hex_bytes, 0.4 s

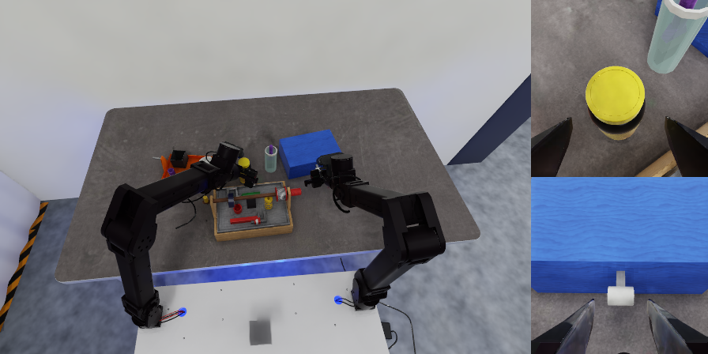R 192 808 553, -19 65 73, 97 0 25, 43. L -88 796 550, 28 75 59, 90 1 -43, 75. Camera 881, 0 83 55, 100 1 0

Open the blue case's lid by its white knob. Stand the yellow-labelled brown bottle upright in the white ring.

80C80B88180080080084A8098058C57F880480328D
